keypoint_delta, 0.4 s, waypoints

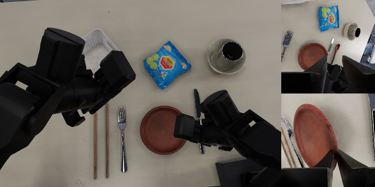R 137 699 70, -47 88 9, 86 48 -17, 3. L -51 497 145, 54 79 31, 69 -62 38, 23. Camera 769, 0 96 26, 100 0 0

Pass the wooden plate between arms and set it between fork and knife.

R500528500504502499496498501 L500500500503497502497502499
